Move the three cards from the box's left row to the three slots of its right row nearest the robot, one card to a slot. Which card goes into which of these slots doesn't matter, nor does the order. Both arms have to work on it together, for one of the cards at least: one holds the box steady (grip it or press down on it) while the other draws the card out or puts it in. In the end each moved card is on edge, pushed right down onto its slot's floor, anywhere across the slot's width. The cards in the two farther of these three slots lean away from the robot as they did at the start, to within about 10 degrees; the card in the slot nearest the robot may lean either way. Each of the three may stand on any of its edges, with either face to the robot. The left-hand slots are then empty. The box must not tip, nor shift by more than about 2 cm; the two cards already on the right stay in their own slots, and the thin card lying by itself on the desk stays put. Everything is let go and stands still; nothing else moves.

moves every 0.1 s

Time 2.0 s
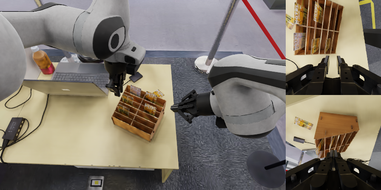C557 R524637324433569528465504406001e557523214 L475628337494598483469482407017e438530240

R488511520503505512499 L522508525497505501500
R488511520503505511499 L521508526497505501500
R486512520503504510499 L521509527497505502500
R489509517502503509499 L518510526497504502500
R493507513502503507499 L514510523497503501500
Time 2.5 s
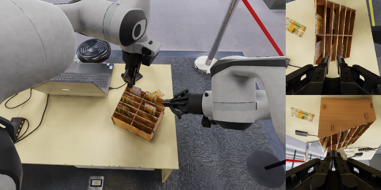C557 R518642333424555536458501409001e552525228 L485633350490597479462477410017e443541256

R496503509502502504499 L509508518498503500500
R496503506501501503499 L507505515498503500500
R496504506501501503499 L507504511
R498503504 L505503507
R500502502 L502504506500501501500
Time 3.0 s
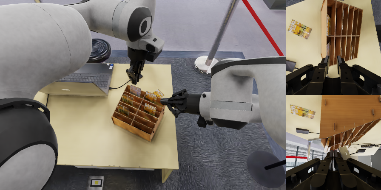C557 R516644336422550538456500410001e551526232 L488636356490597477459475412017e446549264

L501503505
L502504507499501501500
L501505507
L501504507499501500500
L501504506
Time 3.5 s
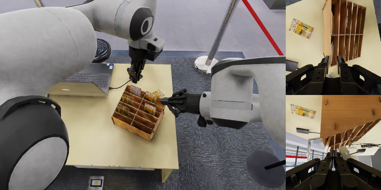C557 R516643336422550538456500410001e551526232 L489638359489597477458474413017e447552267

L501502504
L500502502
hold
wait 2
R499507499 L499507498
R498513499 L498514496500501500500
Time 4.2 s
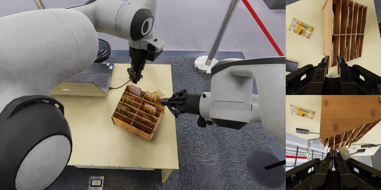C557 R516645336422550538456500410001e550527233 L489640359489596476458474413017e447553267

R497517500 L498519495
R497515502 L498518495
R498509503 L498513496
R500506502 L498510497
R500504501 L499504499
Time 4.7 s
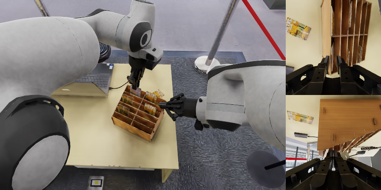C557 R515651336422550538456500410001e548529237 L488648357489596476457474414017e447553267

R500505501
R500505501 L500499500500500500483
R500505501 L500500500500500500483
R500505501 L500501500500500500487
R500505501
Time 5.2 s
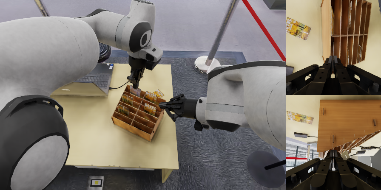C557 R515651336422549538456500410001e548529238 L488648357489597476457474414002e447552267

R500505501 L500490501
R500505501 L500479501502500499500
R500505501 L500471500503500499500
R500505500 L500473498
R500505500 L501482498501500499498
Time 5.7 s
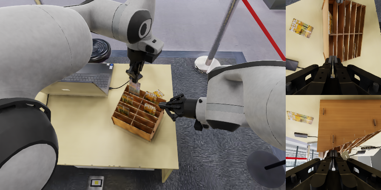C557 R515651336422549538456500410001e548529238 L488637358489597480457477413002e446548263

R500505500 L501486501
R501505500 L501488500
R500505500 L500489499500500499498
R500505500 L501492499
R500505500 L500492499501501499498
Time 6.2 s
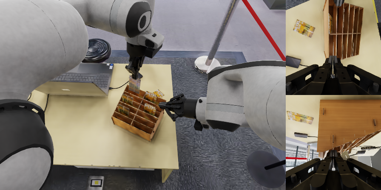C557 R515651336422549538456500410001e548529238 L488632358490598481456479412002e446547262

R500505500 L500492499
R500505500 L501492499
R500505500 L500493500500500499498
R501505500 L500496499
R500505500 L500497499
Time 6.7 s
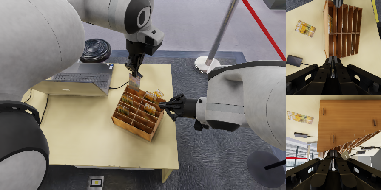C557 R515651336422549538456500410001e548529238 L488629358491598482456480412002e445545261

R500505500
R500505500
R500505500
R500505500
R500505500
R500505500
R500505500
R500505500
R501505500 L501499490
R500505500 L503498479
R500505500 L504497469
R500505500 L504498466
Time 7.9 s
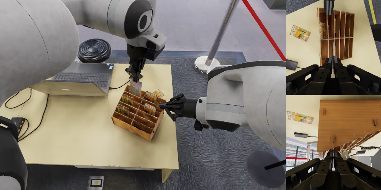C557 R515651336422549538456500410001e548529238 L490627348491598482455480413002e444540254

R500505500 L504500466
R500505500 L506506468
R500505500 L507510468
R501505500 L507513468501499500498
R500505500 L506514469
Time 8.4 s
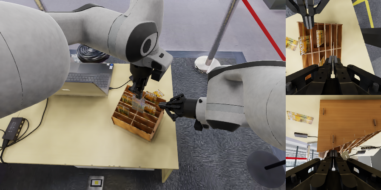C557 R515651336422549538456500410001e548529238 L493631331491598482456480413002e443532243

R500505500 L506515470
R500505500 L506516472
R500505500 L504522481
R500505500 L503527489
R500505500 L501533497
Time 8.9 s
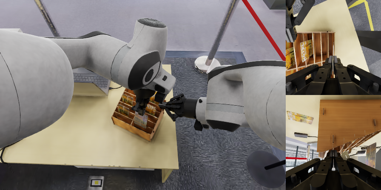C557 R515651336422549538456500410001e548529238 L495642320491598482456480412002e442530238

R500505500 L501531499
R500505500 L501517501
R500505500 L500513500500500501498
R500505500 L500513500
R500505500 L499518500
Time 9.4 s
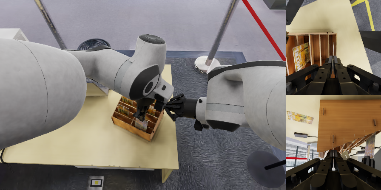C557 R515651336422549538456500410001e548529238 L495652319491598481456479413002e444532242

R500505500 L500515501500500500498
R500505500 L499510501
R500505500 L500507501
R500505500 L500508501
R500505500 L500508501
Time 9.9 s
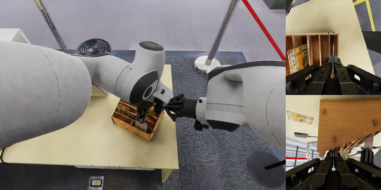C557 R515651336422549538456500410001e548529238 L495656319491598480456478413002e444533245

R500505500 L500509501500500501498
R500505500 L500508501
R500505500 L500505501
R500505500 L500502501
R500505500
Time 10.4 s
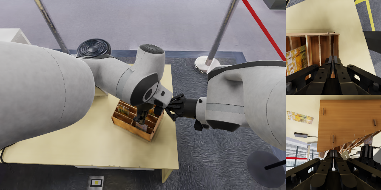C557 R515651336422549538456500410001e548529238 L495659319490597480456478413002e445534246

R500505500
R500505500
R500505500
R500505500
R500505500
R500505500 L500500501500500500514
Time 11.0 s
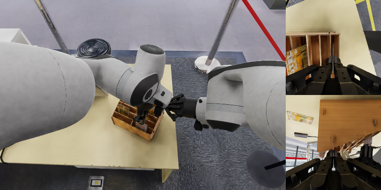C557 R515651336422549538456500410001e548529238 L495659319490598480456478413003e445534246

R500505500 L500500501500500500513
R500505500 L500500500500500500511
R500505500
R500505500 L501488502
R500505500 L502477505
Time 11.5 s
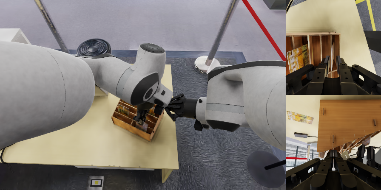C557 R515651336422549538456500410001e548529238 L495657320490598481456479413015e445534246

R500505500 L501463511
R500505500 L500460514
R500505500 L494475523498500500500
R500505500 L488491529
R501505500 L486502533497500501500
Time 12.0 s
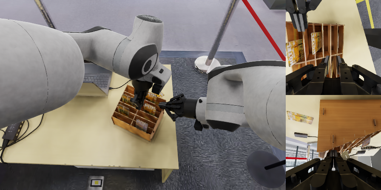C557 R515651336422549538456500410001e548529238 L492644332490597480457477413015e444535247

R500505500 L492500521
R500505500 L493496519
R500505500 L489497524499500500500
R500505500 L484500532
R500505500 L489501523498500500500
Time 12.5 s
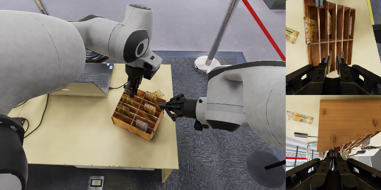C557 R515651336422549538456500410001e548529238 L486644345489597478457475413015e444541256

R500505500 L492505510
R500505500 L490508504
R501505500 L487512507
R500505500 L489510507499500500500
R500505500 L494505504
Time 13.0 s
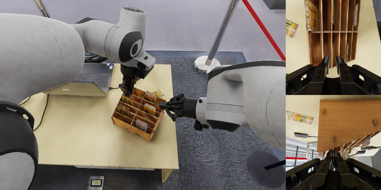C557 R515651336422549538456500410001e548529238 L480649348489597477458474413015e443544260

R500505500 L498504501
R500505500 L497505499
R500505500 L497507498
R501505500 L497507499
R500505500 L498507499
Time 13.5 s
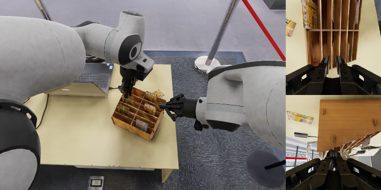C557 R515651336422549538456500410001e548529238 L479652348488596476458474413015e443545260

R500505500 L498506500
R501505500 L499503500
R500505500
R500505500
R500505500
R500505500
R500505500
R500505500
R500505500
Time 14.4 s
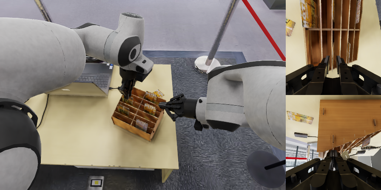C557 R515651336422549538456500410001e548529238 L479653348488596476457474413015e443545261

R501505500 L500500500500500500484
R500505500 L500500500500500500484
R500505500 L500500500500500500488
R500505500
R500505500 L500490500501500499500
